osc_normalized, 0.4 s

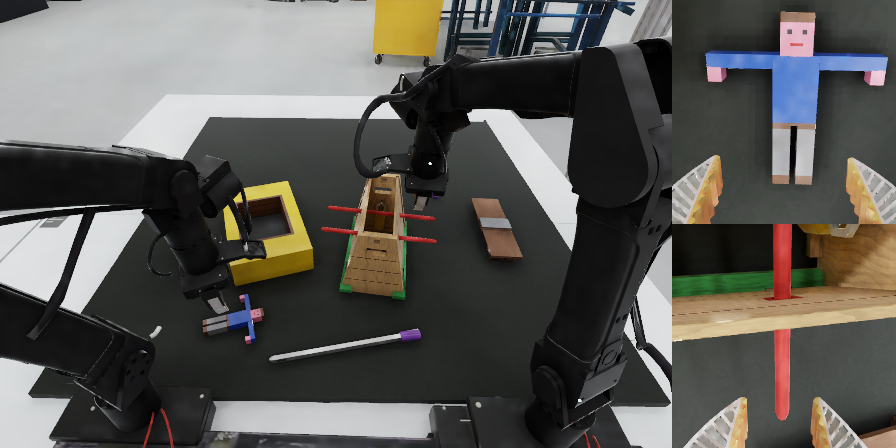R 354 -142 150, 25 -3 -97, 96 -13 25, 25. L 170 203 80, 6 -9 -99, -93 -36 -2, 51. Camera -208 -4 563, 76 3 -65, 4 -100 0

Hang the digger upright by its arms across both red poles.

[0.000, 0.000, 0.000, 0.000, 0.000, 0.000, 0.43, 0.005, -0.015, -0.084, 0.013, -0.009, 0.005, -0.11]
